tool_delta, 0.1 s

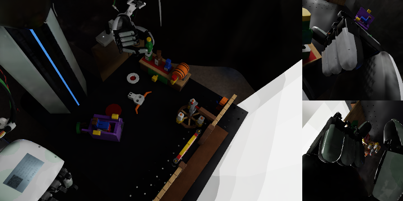R -199 449 65, 24 91 34, -82 0 58, 24, tips 38 97 70, 40 47 74, 24 75 5, 40 72 -8, 55 71 -20. L -10 554 520, 78 35 -51, -54 -1 -84, 21, tips 18 -95 80, 18 -48 81, 14 -73 18, 31 -74 7, 48 -74 -3. Camera 665, 0 88 48, 100 0 0

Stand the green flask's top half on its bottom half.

R500500500500500500504t500500500i500500500 L498501500500500500479t500499500i500501500m500500500
